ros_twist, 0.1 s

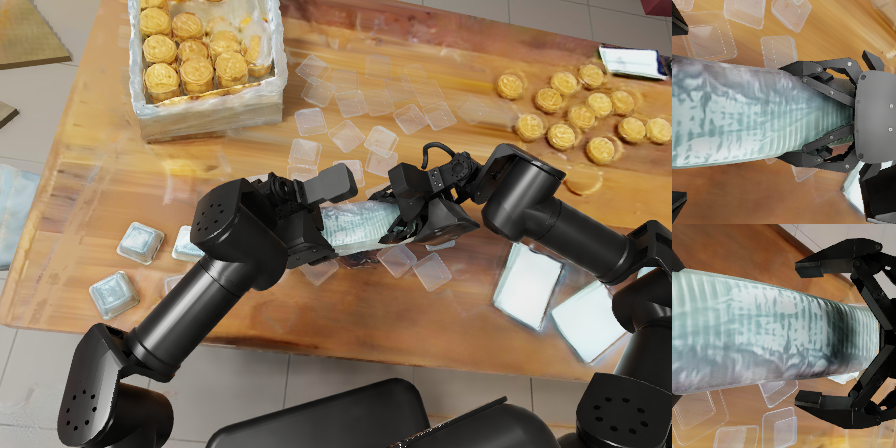R 445 -184 122, 11 63 -76, 99 -17 0, 59. L 460 -100 138, -11 -62 -77, -99 17 1, 105. Camera 204 145 990, 28 -28 -92, -39 -91 16

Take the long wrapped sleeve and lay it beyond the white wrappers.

right_twist: {linear: {x: -0.023, y: -0.148, z: -0.001}, angular: {x: 0.00, y: 0.00, z: 0.00}}
right_gripper: {position: 0.020}
left_twist: {linear: {x: 0.015, y: 0.092, z: 0.117}, angular: {x: -0.02, y: 0.00, z: 0.11}}
left_gripper: {position: 0.105}
